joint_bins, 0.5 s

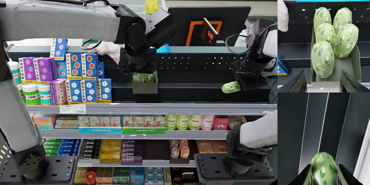R joints -15 67 42 -40 8 67, 251 -369 103, 37 -24 -90, -93 -15 -34, 31. L joints -61 96 79 -51 -30 -52, 259 -11 171, 59 -3 -80, -5 -100 0, 41. Camera -232 2 566, 69 -2 -72, -2 -100 1

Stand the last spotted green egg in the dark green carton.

206 89 116 125 167 133 70 131 85 97 138 131 156 104
